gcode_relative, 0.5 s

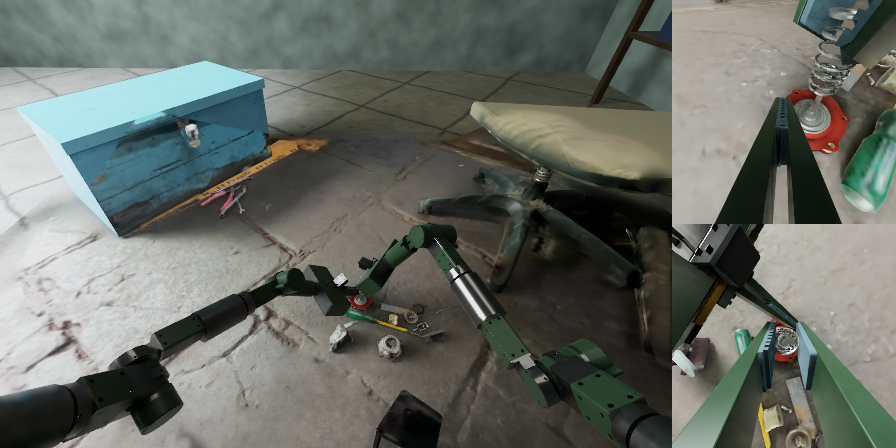R 716 -74 81, 24 38 -90, 85 -53 0, 18. L 733 -50 24, 38 -72 -58, -88 -47 0, 0. Base. Camera 136 1 818, 75 0 -66, 0 -100 0

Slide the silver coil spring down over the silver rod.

T1 G91 G1 X-0.4 Y-0.5 Z-8.4 A0.0 B0.0 C0.0 S4.9
T2 G91 G1 X0.0 Y0.0 Z0.9
